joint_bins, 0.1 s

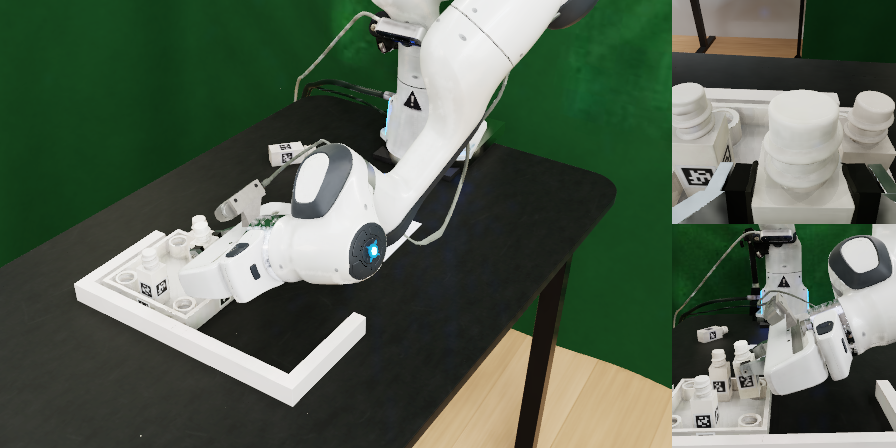R joints 62 62 -53 -116 -26 130 -8, 542 -62 91, -3 -94 -34, -100 1 4, 29. Camera 1278 619 770, -71 -45 -55, -54 84 0

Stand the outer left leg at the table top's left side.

128 131 129 130 130 128 129 0
